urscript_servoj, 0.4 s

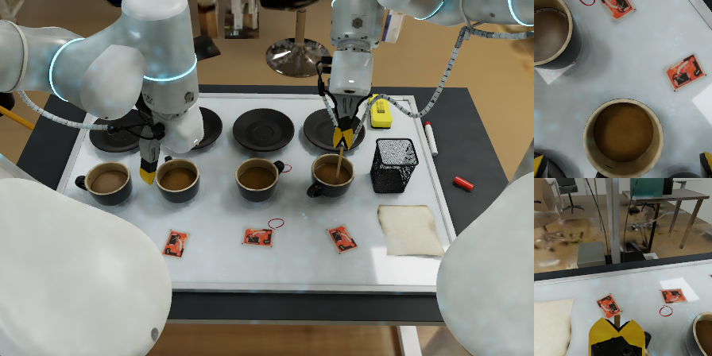R joints -125 42 -12 76 -30 -16 -60, 687 -136 169, -75 12 -65, 18 98 -3, 4. L joints 117 61 19 106 73 36 6, 719 216 100, 0 0 -100, -74 68 0, 120. Camera 68 42 831, 64 -3 -77, -3 -100 1
servoj([-2.1754, 0.7364, -0.2060, 1.3270, -0.5278, -0.2741, -1.0414]) # right
rq_move(247) # right
servoj([2.0417, 1.0590, 0.3309, 1.8548, 1.2665, 0.6271, 0.1093]) # left
rq_move(27) # left

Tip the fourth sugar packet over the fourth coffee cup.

servoj([-2.1941, 0.7684, -0.1538, 1.3290, -0.5228, -0.3174, -1.0252]) # right
rq_move(255) # right
rq_move(25) # left
